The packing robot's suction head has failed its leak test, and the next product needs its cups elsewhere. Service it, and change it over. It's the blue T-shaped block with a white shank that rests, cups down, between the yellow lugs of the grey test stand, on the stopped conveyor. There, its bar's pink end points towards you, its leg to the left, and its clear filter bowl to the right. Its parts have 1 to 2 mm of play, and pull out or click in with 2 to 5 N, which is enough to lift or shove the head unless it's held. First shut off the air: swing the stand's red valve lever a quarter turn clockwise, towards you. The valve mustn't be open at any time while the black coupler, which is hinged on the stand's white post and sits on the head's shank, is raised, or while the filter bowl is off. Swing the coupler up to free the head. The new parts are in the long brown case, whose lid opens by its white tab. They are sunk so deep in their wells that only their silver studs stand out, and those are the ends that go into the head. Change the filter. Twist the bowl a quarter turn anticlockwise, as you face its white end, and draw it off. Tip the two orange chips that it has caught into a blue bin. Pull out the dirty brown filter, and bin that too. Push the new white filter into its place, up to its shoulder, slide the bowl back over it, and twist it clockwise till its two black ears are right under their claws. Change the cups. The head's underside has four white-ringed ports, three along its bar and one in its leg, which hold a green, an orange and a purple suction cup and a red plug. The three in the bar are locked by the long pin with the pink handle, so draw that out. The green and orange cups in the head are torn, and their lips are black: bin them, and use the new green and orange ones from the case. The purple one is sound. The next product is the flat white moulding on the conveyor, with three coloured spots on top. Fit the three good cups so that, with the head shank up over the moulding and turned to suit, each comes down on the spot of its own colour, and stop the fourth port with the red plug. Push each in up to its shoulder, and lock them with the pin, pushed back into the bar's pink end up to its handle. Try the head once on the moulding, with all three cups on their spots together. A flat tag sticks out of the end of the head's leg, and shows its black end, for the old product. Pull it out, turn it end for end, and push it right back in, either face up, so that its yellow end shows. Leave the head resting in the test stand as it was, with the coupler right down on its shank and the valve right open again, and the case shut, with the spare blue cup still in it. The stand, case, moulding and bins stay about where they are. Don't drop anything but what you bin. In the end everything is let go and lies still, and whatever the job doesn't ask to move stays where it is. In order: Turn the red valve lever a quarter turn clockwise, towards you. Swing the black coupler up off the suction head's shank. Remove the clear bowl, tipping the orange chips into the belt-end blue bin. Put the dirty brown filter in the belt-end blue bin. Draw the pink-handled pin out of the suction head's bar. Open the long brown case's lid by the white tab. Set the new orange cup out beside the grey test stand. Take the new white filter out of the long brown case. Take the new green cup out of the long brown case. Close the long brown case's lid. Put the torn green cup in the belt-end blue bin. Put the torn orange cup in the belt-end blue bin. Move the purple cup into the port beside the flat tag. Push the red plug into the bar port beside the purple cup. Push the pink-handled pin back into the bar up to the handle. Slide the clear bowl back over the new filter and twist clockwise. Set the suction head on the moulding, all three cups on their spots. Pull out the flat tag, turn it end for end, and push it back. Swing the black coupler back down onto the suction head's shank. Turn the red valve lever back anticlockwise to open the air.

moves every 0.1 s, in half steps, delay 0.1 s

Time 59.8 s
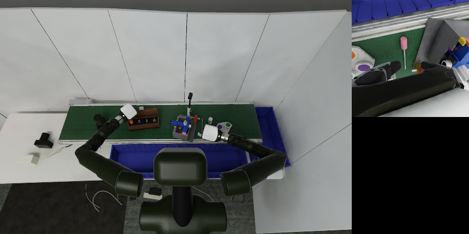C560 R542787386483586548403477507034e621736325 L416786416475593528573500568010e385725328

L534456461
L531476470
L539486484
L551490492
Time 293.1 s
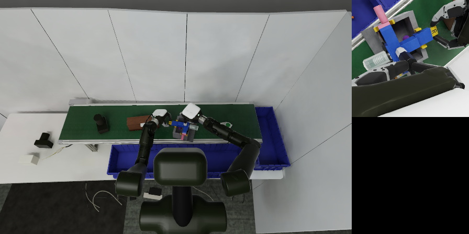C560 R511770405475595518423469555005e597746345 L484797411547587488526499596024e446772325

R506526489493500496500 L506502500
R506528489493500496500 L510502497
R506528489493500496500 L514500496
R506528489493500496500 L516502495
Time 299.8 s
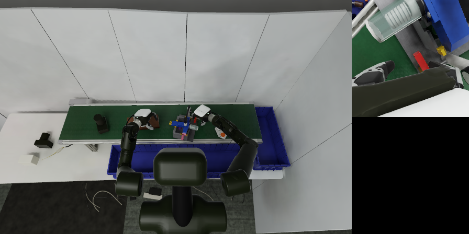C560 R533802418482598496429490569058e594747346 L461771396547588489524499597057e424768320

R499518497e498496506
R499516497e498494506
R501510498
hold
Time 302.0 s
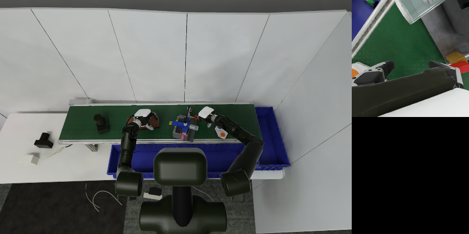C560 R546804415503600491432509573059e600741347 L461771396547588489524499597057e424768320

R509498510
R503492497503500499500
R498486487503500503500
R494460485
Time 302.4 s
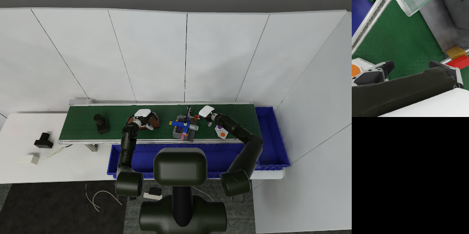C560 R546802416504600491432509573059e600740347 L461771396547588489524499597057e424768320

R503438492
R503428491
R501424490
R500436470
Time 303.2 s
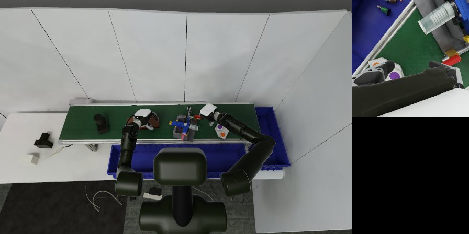C560 R545782405503600493432507573059e610733343 L461771396547588489524499597057e424768320

R502494463e509524473
R500496470
R501494471
R501492471
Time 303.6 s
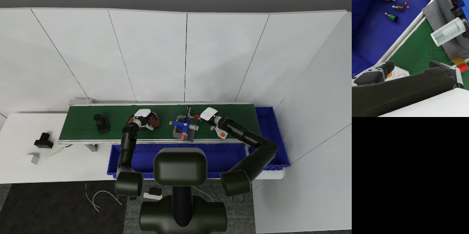C560 R545781397503600492432508573059e613735338 L461771396547588489524499597057e424768320

R505492479e501524479
R504494482e497532478
R502496482
R496498480
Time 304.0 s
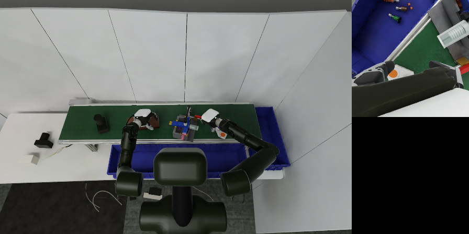C560 R547779394503600492432508573059e614738335 L461771396547588489524499597057e424768320

R501498484
R503496484e493526483
R503498491e492526487
R499500496
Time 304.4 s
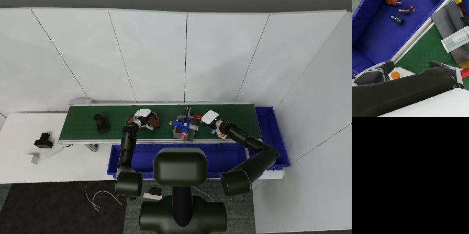C560 R547778391503600492432508573059e614740333 L461771396547588489524499597057e424768320

hold
hold
hold
hold
hold
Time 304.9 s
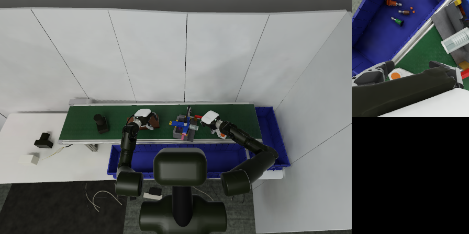C560 R546778390503600492432508573059e614741332 L461771396547588489524499597057e424768320

hold
hold
hold
hold
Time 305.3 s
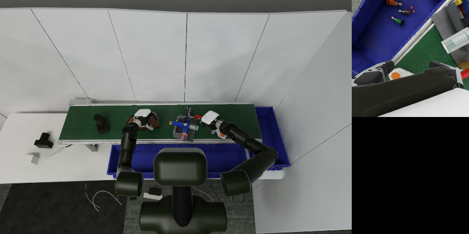C560 R546778390503600492432508573059e614741332 L461771396547588489524499597057e424768320

hold
hold
hold
hold
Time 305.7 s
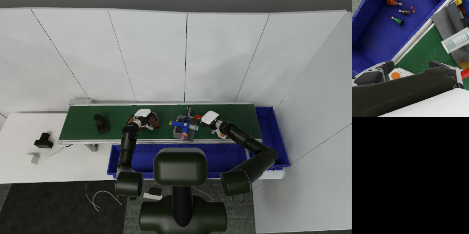C560 R546778390503600492432508573059e614741332 L461771396547588489524499597058e424768320

hold
hold
hold
hold
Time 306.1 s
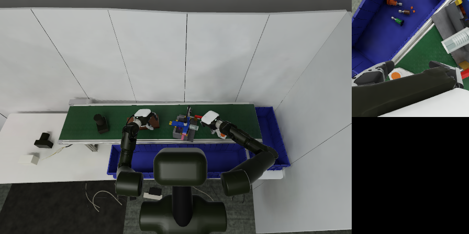C560 R546778390503600492432508573059e614741332 L461771396547588489524499597058e424768320

done
